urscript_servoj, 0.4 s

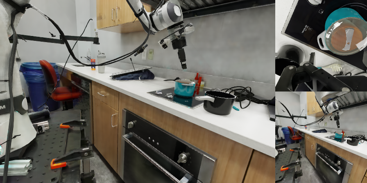R joints 9 33 8 -85 -26 125 67, 739 142 165, 24 -23 -94, 62 79 -4, 85. Camera 214 -458 229, 37 89 -27, 93 -37 6
servoj([0.1619, 0.5811, 0.1332, -1.4752, -0.4521, 2.1788, 1.1730])
rq_move(9)

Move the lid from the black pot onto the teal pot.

servoj([0.1392, 0.4944, 0.1466, -1.6022, -0.4278, 2.2224, 1.1640])
rq_move(0)
